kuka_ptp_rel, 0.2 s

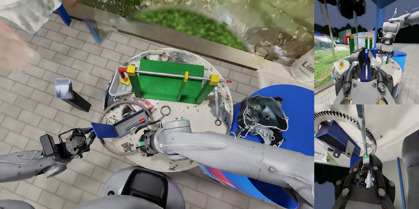R joints 16 -67 -25 -113 162 21 -36, 264 68 92, -11 47 -88, -90 -42 -11, 18. L joints 70 -15 -6 -105 45 9 88, 250 233 182, 61 -62 49, -71 -70 0, 6. Camera 233 -4 805, 27 8 -96, 28 -96 0

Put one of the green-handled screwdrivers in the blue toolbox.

R: PTP_REL {A1 -0.27, A2 -6.03, A3 2.02, A4 8.87, A5 2.55, A6 8.19, A7 -0.16}
R: GRIP(0.0)
L: GRIP(0.0)
